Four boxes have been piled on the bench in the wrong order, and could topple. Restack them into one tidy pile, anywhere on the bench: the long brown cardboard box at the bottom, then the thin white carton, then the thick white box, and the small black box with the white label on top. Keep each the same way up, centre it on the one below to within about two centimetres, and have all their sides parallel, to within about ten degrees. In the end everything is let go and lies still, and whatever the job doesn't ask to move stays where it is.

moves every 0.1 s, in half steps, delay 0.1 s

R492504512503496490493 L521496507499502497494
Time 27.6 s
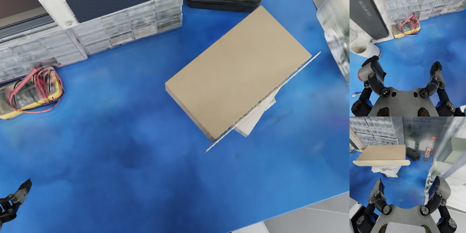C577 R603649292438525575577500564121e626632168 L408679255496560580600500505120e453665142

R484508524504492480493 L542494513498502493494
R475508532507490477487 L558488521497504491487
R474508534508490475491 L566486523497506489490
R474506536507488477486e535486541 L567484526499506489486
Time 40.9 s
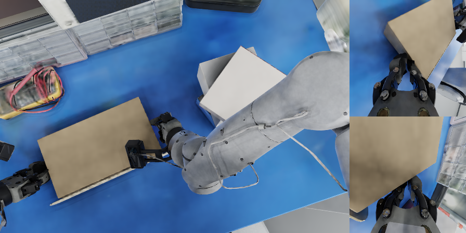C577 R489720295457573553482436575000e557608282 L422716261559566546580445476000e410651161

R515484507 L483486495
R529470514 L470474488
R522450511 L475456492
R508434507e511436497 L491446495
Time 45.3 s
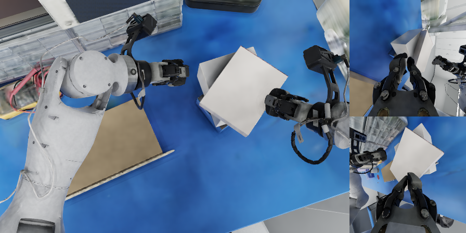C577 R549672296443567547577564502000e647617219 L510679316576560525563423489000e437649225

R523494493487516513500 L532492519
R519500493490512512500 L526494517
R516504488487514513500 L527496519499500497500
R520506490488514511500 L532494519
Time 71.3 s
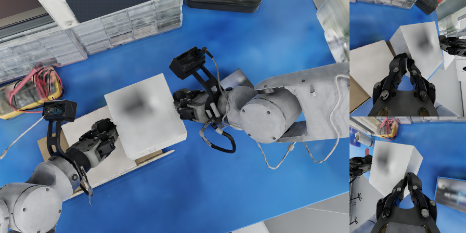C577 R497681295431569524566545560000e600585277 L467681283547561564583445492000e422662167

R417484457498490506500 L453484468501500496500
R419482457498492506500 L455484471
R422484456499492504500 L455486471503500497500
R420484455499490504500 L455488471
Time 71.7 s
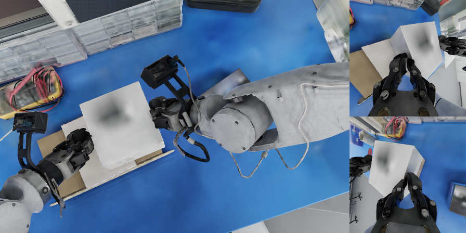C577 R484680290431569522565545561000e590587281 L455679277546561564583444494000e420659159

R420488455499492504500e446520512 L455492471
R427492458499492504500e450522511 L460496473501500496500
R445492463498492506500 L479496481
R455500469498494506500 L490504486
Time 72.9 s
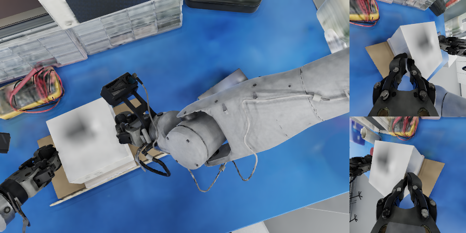C577 R467685283430569520563545563000e573593284 L438684269544561566583444496000e419655150

R485502481499494504500 L519504500
R485500481499494504500 L519504500
R485496481499496504500 L519498500
R487494481497496503500e488492498 L521496500
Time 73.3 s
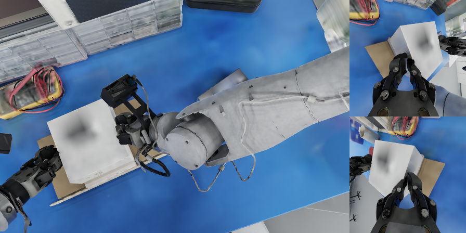C577 R466686283430568520563545564000e571593283 L437686269545561566583444495000e420655150

R487492481497496503500e489492496 L521494500
R487492481499494504500 L521494500
R488492479499494504500 L521494500
R488492479499494504500 L521494500
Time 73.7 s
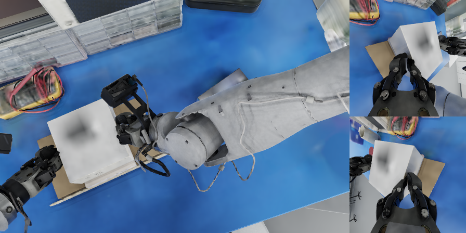C577 R466687283430568520563545563000e571592283 L437686270544561566583444495000e420655150

R486492479499496504500 L521494500
R486492479497496503500 L521494500
R486492479497494503500 L519494500
R485490481497494503500 L519494500
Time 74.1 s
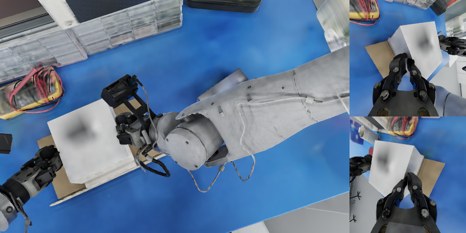C577 R467687283430568521563545563000e570592283 L438686270544561566583444495000e420655150

R486490479499494504500 L521494500
R486490479499496504500 L521494500
R486490479499496504500 L519494500
R486492479497494503500 L519494500
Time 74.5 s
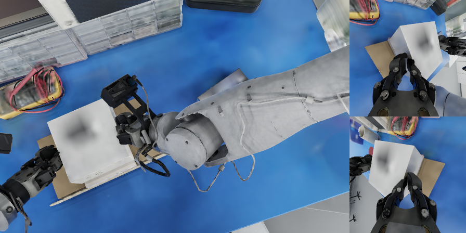C577 R467687283430568521563545564000e570592283 L438686270544561566583444495000e420655150

R486490479497494503500 L521494500
R486490479497496503500 L521494500
R488490479499496504500 L521494500
R486490479499494504500 L519494500
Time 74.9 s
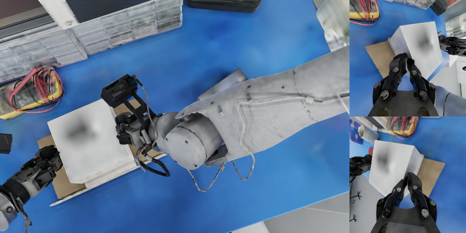C577 R467687283430569521563545563000e570592283 L438686270544561566583444495000e420655150

R485492481498494506500 L519494500
R485492481496494505500 L521494500
R487492481497496503500 L521494500
R488490479 L521492500
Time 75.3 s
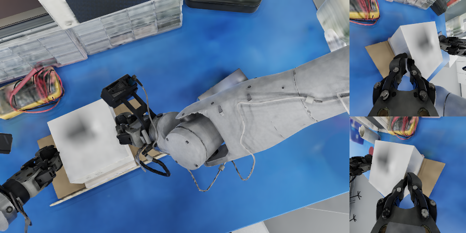C577 R466687283430568520562545564000e570592283 L437686270544561566583444496000e420655150

R488490479499496504500 L521492500
R486490479499494504500 L521492500
R485490481497494503500 L521492498
R485490481497494503500 L521494500
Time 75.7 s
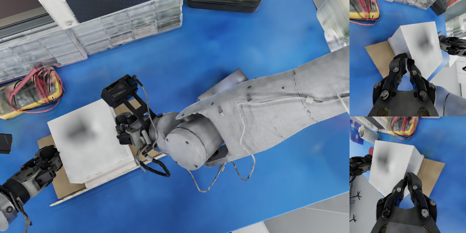C577 R467687283430569520563545564000e570592283 L437686270544561566583444496000e420655150

R485490481499496504500 L521492500
R485490481499496504500 L521492500
R486490479499496504500 L521494500
R487490481497496503500 L521494498
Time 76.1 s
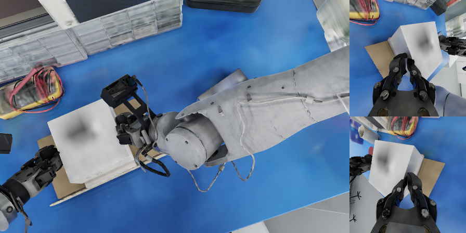C577 R467687283430569521563545564000e570592283 L437686270544561566583444496000e420655150

R485490481497494503500 L521492500
R485490481496494505500 L521492500
R485490481498496506500 L520494498
R487490481499496504500 L521494498
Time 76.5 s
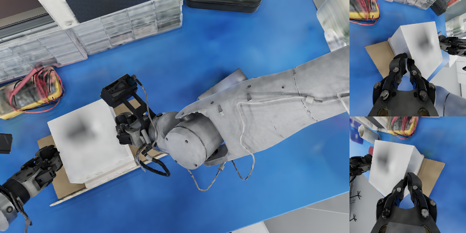C577 R466687283430569520563545564000e570592283 L437686270544561566583444496000e420655150

R488490479499496504500 L521492500
R488490479499494504500 L521492500
R486492479497494503500 L521492500
R485492481497496503500 L521492500
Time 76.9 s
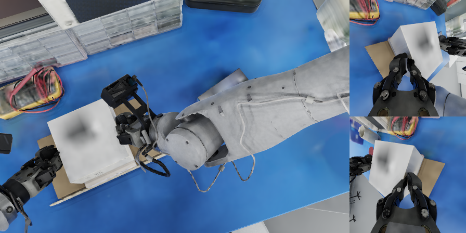C577 R467687283430568521563545564000e570592283 L437686270544561566583444496000e420655150

R485490481497496503500 L521492500
R485490481499496504500 L521492500
R486490479499494504500 L521494500
R494494487499494504500 L511496497
R501498496497494503500 L501498496
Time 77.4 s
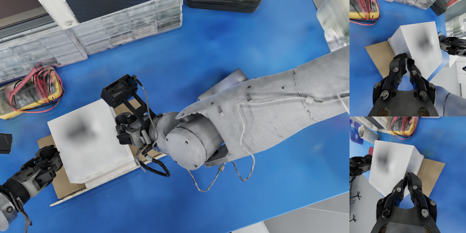C577 R467687283430568520563545564000e571592283 L438686270545561566583444495000e420655149

R518490504 L487488489
R532482512 L469478484
R542482520 L474458490
R544484520 L489442496
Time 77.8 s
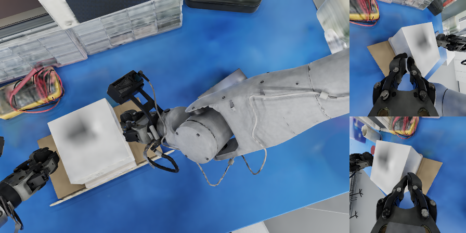C577 R470684285428568517560547565000e576590283 L435683268547559565581442493000e418653149

R548494520500498500500 L508432502
R550500520 L515430507503500503500
R554508522501498498500 L534442513504500506500
R550508520500496500500 L548452515504500508500
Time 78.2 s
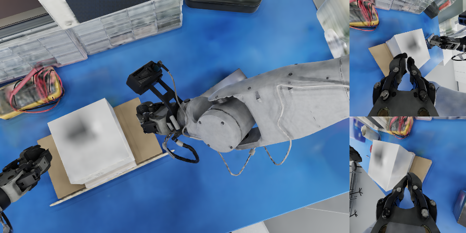C577 R480683289428567517559547566000e584587282 L436671268546560566582443494000e416652150

R550510522 L562472518504502508500
R551512523501498498500 L567486519506504506500
R551512523 L571498521504504506500
R551510523500498500500 L571504521503502505500
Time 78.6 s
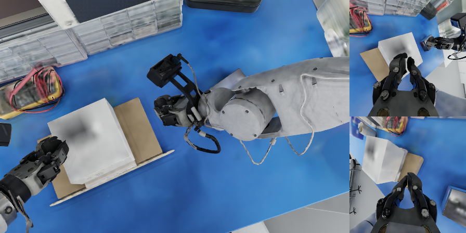C577 R490685293428567515557547567000e591586280 L448667272543560567585448492000e415653154

R551510523 L572504519504502506500
R551512525499498497500 L572504519504502506500
R550512522 L572506519503502505500
R550510527500498500500e542512488 L572506519504504506500
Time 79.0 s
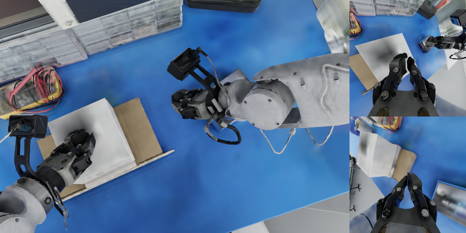C577 R499687297427568513556547568000e598586278 L461669276540561568587452492000e416656160

R551510525e544514487 L572504519504504506500e523526541
R551510525500500500500 L572504519503502505500e528528543
R550512520501498498500 L574504519503502503500
R549510524 L572506519503504503500
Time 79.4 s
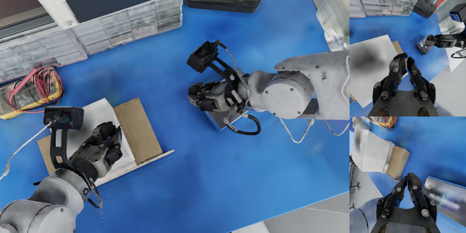C577 R509689301427567511554547569000e606588276 L474670280538561569589456490000e420661169

R551510525500498500500 L570508518503502505500
R551510525 L569508520504502506500
R553512525501498498500 L572508519503502505500
R550512522 L569510520503502505500
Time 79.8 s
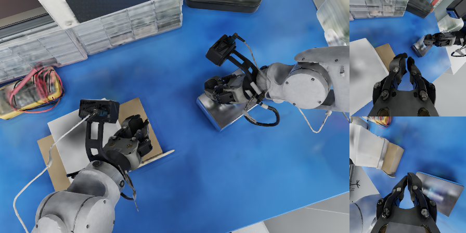C577 R519691305427567510553547571000e611589274 L487672284536561571591460488000e425664178

R551510525500498500500e528516486 L570508518503502505500
R551510523e528518486 L568510518502502507500
R551512525500500500500 L570512518502502507500e553516538
R550512522500498500500 L567514519503502505500e562518530
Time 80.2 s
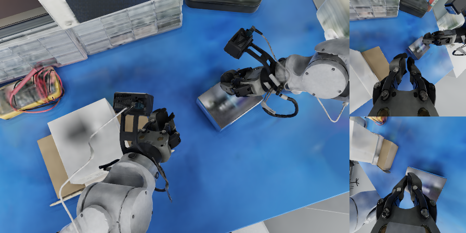C577 R529693310427567509551547572000e615591271 L500674288533561572593465487000e433667187

R550514522 L566524517501502504500
R551514523501498498500 L560534515
R552514521 L550544514501500504500
R551512523500498500500 L541554511e545512489
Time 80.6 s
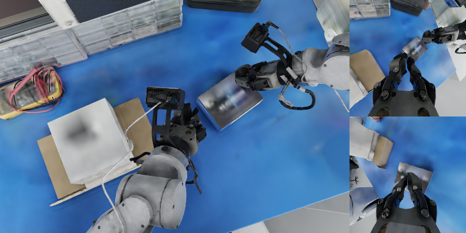C577 R538695314426567507550547573000e618593270 L513679292531561572594469486000e443670191

R550514522 L528566505499500502500e538514474
R550516522499498497500 L517572499
R532512512 L505548497
R526512510e510516495 L503540497
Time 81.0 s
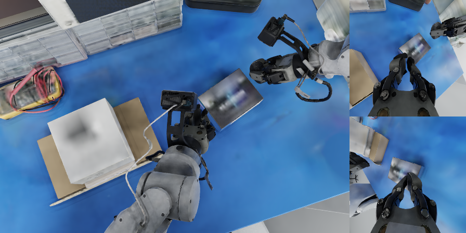C577 R547697318426567506549547574000e619595269 L518690294530561573594470486000e449671188

R527510509e510518495 L503538499
R527510513500500500500 L499542496
R518508508 L499532497
R513510506 L499526497
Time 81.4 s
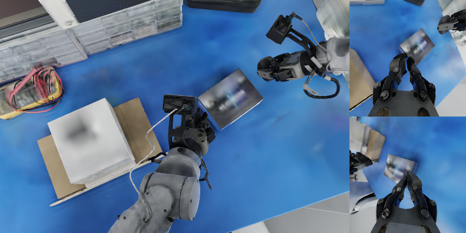C577 R552699320427568505548547574000e620598269 L518697294531561573594470486000e450672186

R509510505 L498522499
R509510505500498500500 L498520499
R508508502 L498516499
R505508504e505514497 L499514497
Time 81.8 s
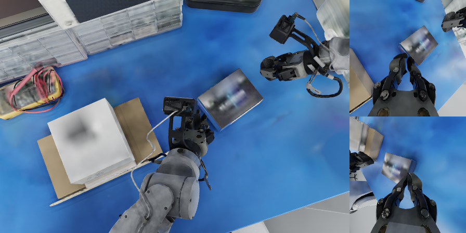C577 R555701321426568505548547574000e620599270 L518701294531562573594470486000e450672185

R504508501e505514497 L501514498
R505506504 L500514500
R508506502 L498512499
R503504503 L498508499
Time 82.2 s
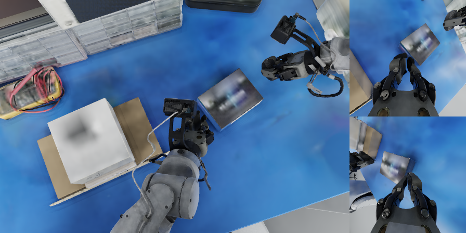C577 R556702321426568505548547574000e620601269 L518703293531562573594470486000e450672185

L498504499
hold
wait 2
R496520499 L501522503
R493540496 L507542504
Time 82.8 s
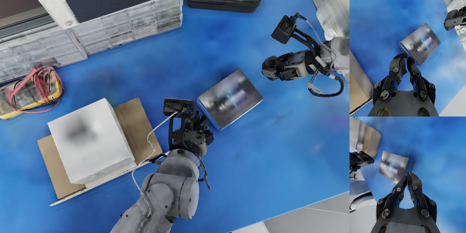C577 R556703322426567505548547574000e619602270 L518704294531561573594470486000e451672184

R490558486 L511558506
R488562486 L514562509499502502500
R481544481 L520544515
R476524478 L527522519
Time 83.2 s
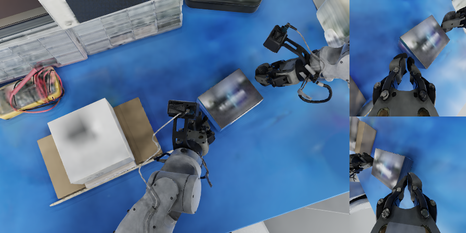C577 R553713320426567505548547574000e616607273 L520715295531562573594471485000e454673185

R475506479 L526498517
R482500484e489488507 L516494509
R484496484e487486508 L513490504
R480496479 L517486505
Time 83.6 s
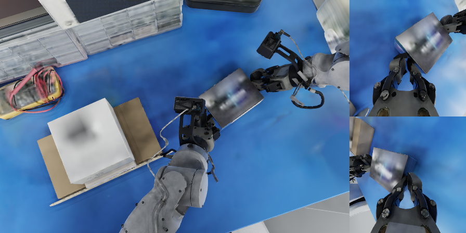C577 R551715318427568506549546574000e615607274 L523716298530562572595471486000e457672188

R478484476 L518472504
R478470476496496505500 L518460504
R480458479496496505500 L520444504505502497500
R479452481496496505500 L517438505505502497500
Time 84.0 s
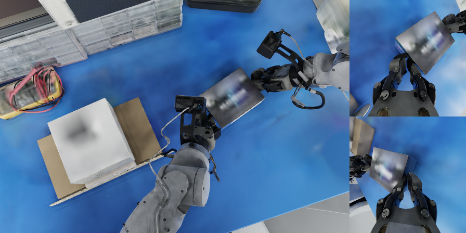C577 R551712318428569507550545574000e615604273 L523714298528564571595472488000e457672189

R479466481496496505500 L518454504506504496500
R479484481498496506500 L517470505506504496500e509500499
R480494479496494505500 L518480504503504497500
R480496479496494505500 L520480502503504497500
